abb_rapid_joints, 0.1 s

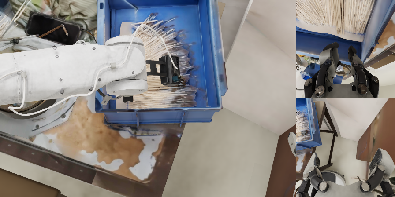R joints -68 -40 80 -134 -50 31 76, 455 -249 290, 79 11 -60, 14 -99 1, 120. L joints -12 -57 20 -88 13 -7 -68, 488 183 149, 21 10 -97, -89 -40 -24, 19. Camera 179 22 1008, 32 11 -94, 33 -95 0
T_ROB_R: MoveAbsJ [-67.6,-40.4,80.1,-134.3,-49.8,30.9,75.9], vmax, fine, tool0;
T_ROB_R: g_MoveTo 120.2;
T_ROB_L: MoveAbsJ [-11.9,-57.4,20.3,-88.3,12.9,-6.7,-68.2], vmax, fine, tool0;
T_ROB_L: g_MoveTo 19.3;

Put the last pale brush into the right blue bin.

T_ROB_L: MoveAbsJ [-14.4,-50.0,19.6,-98.3,13.1,-4.9,-70.5], vmax, fine, tool0;
T_ROB_L: g_MoveTo 59.1;
